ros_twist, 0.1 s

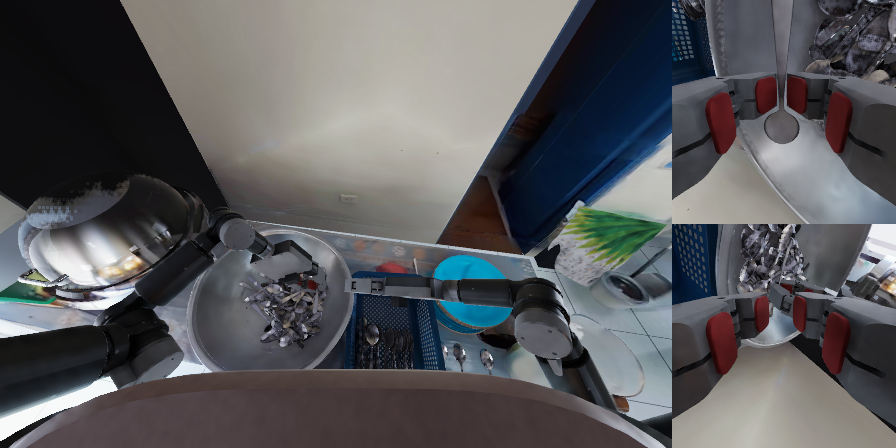R 363 -48 254, 31 73 -61, -19 68 71, 33. L 415 60 134, 1 -48 -88, 3 88 -48, 12. Base. Head 0 50. Camera 78 0 892, 63 0 -77, 0 -100 0

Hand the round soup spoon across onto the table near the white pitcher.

right_twist: {linear: {x: 0.008, y: 0.016, z: -0.013}, angular: {x: 0.00, y: -0.03, z: 0.00}}
right_gripper: {position: 0.030}
left_twist: {linear: {x: 0.059, y: -0.013, z: 0.051}, angular: {x: -0.18, y: -0.10, z: 0.16}}
left_gripper: {position: 0.011}
cmd_vel: {linear: {x: 0.000, y: 0.000}, angular: {z: 0.00}}
head: {pan: 0.00, tilt: 0.00}
